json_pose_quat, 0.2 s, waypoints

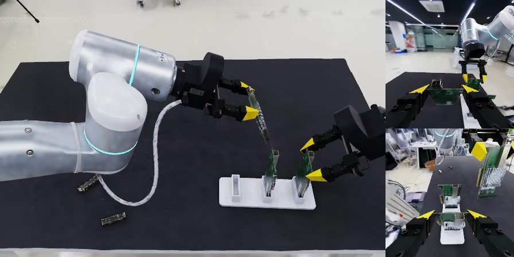R 499 -238 139, 7 70 -71, 99 -10 0, 63. L 623 -118 206, -2 -93 -37, -100 1 1, 63. Camera 110 12 696, 67 0 -74, -4 -100 -3
{"right": {"position": [0.499, -0.238, 0.139], "rotation": [0.257, -0.687, -0.618, -0.282], "gripper": 0.063}, "left": {"position": [0.623, -0.118, 0.206], "rotation": [0.400, 0.583, -0.589, 0.391], "gripper": 0.063}}

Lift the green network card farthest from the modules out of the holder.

{"right": {"position": [0.502, -0.237, 0.148], "rotation": [0.258, -0.686, -0.619, -0.283], "gripper": 0.046}, "left": {"gripper": 0.047}}
